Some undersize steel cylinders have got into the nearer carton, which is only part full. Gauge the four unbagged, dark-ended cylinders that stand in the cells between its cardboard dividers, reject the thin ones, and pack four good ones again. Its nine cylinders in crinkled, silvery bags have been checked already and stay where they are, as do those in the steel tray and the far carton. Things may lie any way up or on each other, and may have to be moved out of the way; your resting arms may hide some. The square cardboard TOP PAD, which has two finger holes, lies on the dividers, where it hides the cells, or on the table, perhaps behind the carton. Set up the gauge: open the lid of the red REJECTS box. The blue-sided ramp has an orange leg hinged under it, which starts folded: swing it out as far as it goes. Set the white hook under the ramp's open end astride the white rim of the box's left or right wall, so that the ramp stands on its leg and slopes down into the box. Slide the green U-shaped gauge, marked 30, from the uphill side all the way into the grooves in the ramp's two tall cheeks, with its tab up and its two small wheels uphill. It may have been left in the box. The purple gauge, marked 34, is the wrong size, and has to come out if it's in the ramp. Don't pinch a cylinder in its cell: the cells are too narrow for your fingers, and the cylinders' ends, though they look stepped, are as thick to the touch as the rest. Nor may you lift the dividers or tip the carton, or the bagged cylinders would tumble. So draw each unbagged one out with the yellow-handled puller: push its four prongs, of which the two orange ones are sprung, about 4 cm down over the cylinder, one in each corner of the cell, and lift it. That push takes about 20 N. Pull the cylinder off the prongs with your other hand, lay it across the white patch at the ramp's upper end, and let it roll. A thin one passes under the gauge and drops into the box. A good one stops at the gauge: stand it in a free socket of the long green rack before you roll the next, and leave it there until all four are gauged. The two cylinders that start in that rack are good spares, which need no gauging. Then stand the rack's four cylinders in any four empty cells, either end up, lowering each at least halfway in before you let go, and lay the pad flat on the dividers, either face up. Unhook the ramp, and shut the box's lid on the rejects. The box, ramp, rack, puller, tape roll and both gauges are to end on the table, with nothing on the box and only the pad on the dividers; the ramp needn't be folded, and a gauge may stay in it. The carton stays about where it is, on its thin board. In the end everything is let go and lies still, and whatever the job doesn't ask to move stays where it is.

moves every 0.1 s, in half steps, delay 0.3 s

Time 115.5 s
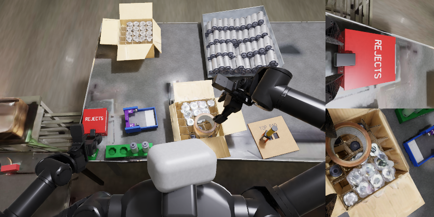C563 R548742368465593513535500594093e616653299 L404778355495571571600501507050e374699239

L500500500500500500490
L500500500500500500490
L500500500500500500490
L500500500500500500490
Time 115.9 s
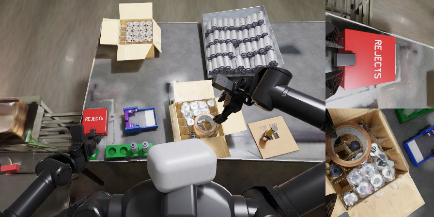C563 R548742368465593513535500594093e616653299 L404778355495571571600501507038e374699239

L500500500500500500490
L500500500500500500490
L500500500501500501490
L500500500501500501495
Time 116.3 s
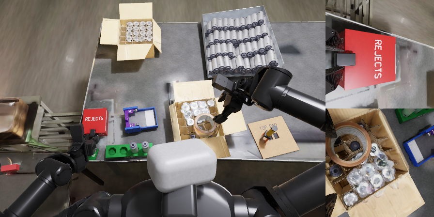C563 R548742368465593513535500594093e616653299 L404779355495571571600501506025e374699239

L500500500500500500495
L500474503497500500495
L500448506494500500505
L498420521496500501500
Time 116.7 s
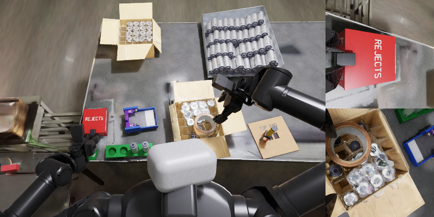C563 R548742368465593513535500594093e616653299 L404779355495570571600501506024e373698239

L497406532496500501500
L496402552497500500500
L495406563497500500500
L493414576496502501500
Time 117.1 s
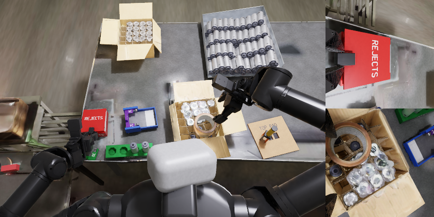C563 R548742368465593513535500594093e616653299 L404769355495575566600501507024e372696242

L493422582496502501500
L493434590496500501500
L493444590496500501500
L493460593493500501500
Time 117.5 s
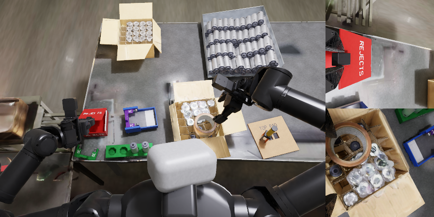C563 R548742368465593513535500594093e616653299 L403752369496580560600500506024e370688259

L491470597493500501500
L491486597493500501500
L493498593493498501500
L492508575493498501500
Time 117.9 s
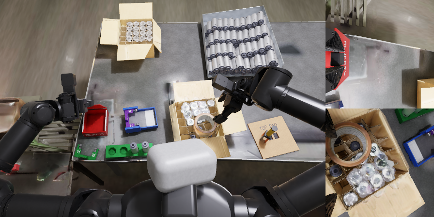C563 R548742368465593513535500594093e616653299 L403744384496582556600500506024e371678276

L493516561493500501500
L493518549
L494520541
L495514521
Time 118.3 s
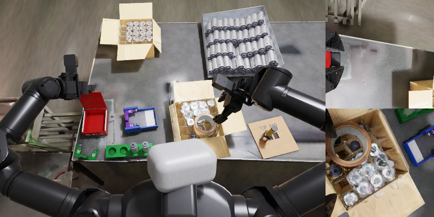C563 R548742368465593513535500594093e616653299 L402744401497585552600500506024e378669294

L495508507
L497504500
L496504498
L496504498
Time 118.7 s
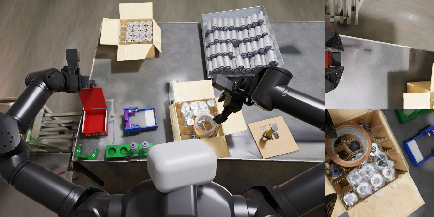C563 R548742368465593513535500594093e616653299 L401746408497586551600500506024e383668301

L496504498
L496504498
L496504498
L497504500
L497504500
L497504497
L497502497
L497502497
R494514500500500500460 L497504497497500500520
R489528499500500500460 L497504497497500500520
R483538499499500499460 L500500500499500501516
R482542498499500499466 L506496503500500500506
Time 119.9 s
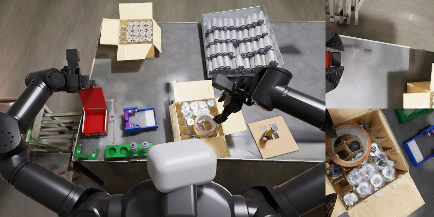C563 R548743368465593513535500594091e616653299 L401746408496586551600501506026e383668302

R483538499500498500481 L506496503
R486536502499500501490 L504498502
R488532505 L505478490
R489530502 L507460481
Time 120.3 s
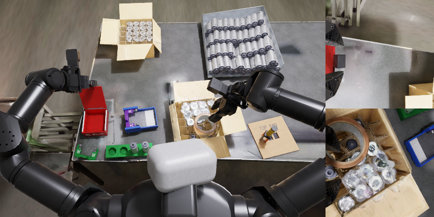C563 R545750369465593513535499594045e614655303 L400747408495586550600501507043e383668302

R494516500500498500461 L517458477501510499509
R499506499500498500462 L525470474500518497509
R499500499500500500472 L540498469496534498507
R499500499500500500484 L551518470494548500500
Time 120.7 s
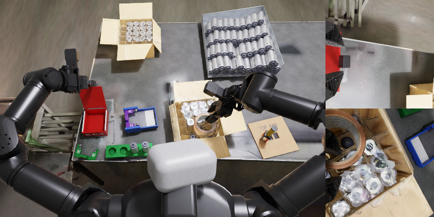C563 R542756369465593513535500594034e613657306 L401743405496587550600502505044e382667300

R499500499500500500484 L561530463493556501500
R499500499500500500484 L566532459493560501500
L569534457491562502500
L566536456493560504500
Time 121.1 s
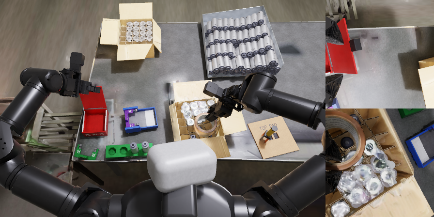C563 R542756369465593513535500594016e613657306 L408745398509588546597502477051e381666298

R499478499 L569538457493560504500
R499454499 L567540455491562505500
R497432506 L566540454493562507500
R498426507 L566540454494560508500
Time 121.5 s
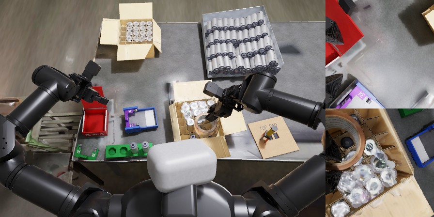C563 R542756369465593513535500594016e613656306 L421752390525591533578502437051e381666299

R511446515501502501490 L562540455495558507500
R523468525503506500490 L560538456495558507500
R559486547503516500490 L544528465497542506500
R583492562501522501490 L532518476497528503500
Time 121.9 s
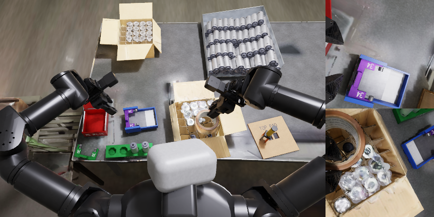C563 R542745369465593512535501594016e613652303 L433760381531594517543502410051e384666302

R601496576501528501490 L516508488499514501500
R604498579500530500490 L507502496
R607500579500530500490 L504498502
R607500579500528500490 L504498502
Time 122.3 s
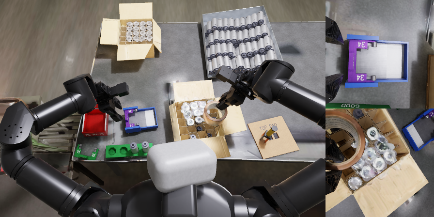C563 R555742379467593517546500589016e614653302 L441765375531595507517501401051e386666305

R608500577500528500490 L503498500
R609502579501528499490 L503498500
R608504577501528499490 L503498500
R607504576500528500490 L504496502
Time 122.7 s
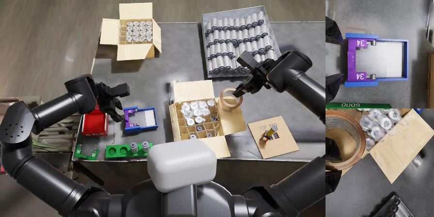C563 R577741395471593523563501578016e613655305 L441766375531595506516501401051e386666305

R590524564500524500490 L504496502
R575546553501520499490 L503498500
R551580532499514499490 L503498500
R532602520499510499490 L503498500
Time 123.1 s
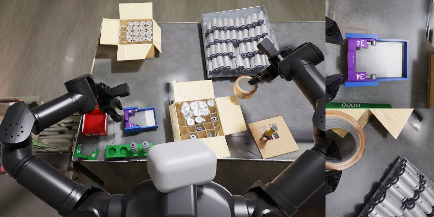C563 R600743412477593530578500563016e606661314 L441766375531595506516501401051e386666305

R514620506 L503498500
R504626499 L503498500
R500600497 L503498500
R500570497 L503498500
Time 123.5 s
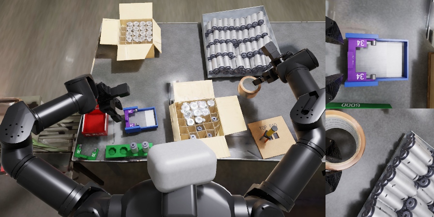C563 R607758417479593531582499557016e601671320 L441766375531595506516501401051e386666305

R500530500
R500508500
R500496503
R500496503
